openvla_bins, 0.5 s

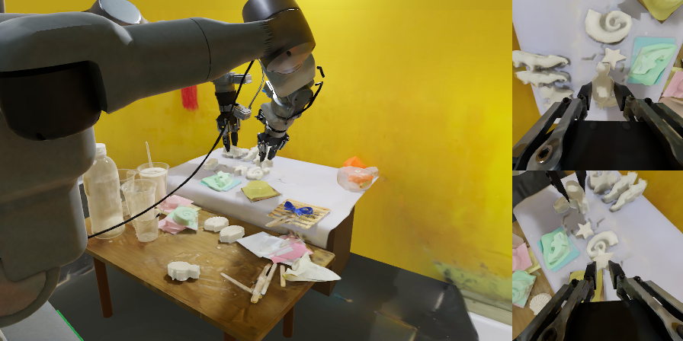R 26 -29 1204, -21 64 74, 90 -15 40, 22. L -81 -73 1311, 8 95 31, -49 31 -81, 36. Camera 540, 1 -93 -37

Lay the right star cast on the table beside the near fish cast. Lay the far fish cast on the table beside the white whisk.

128 129 128 128 128 128 0 122 141 101 128 130 128 0
